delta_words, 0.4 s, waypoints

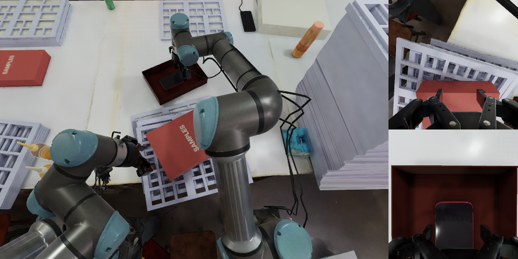R -43 780 643, -1 100 0, 52 1 -86, 88. L -145 637 149, 29 94 16, -53 2 85, 68. Camera 804, 4 93 38, 100 -4 0

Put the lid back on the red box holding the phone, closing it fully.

R right 46 up 90 near 70 tipnear 2 tipleft 3 L right 0 open 1
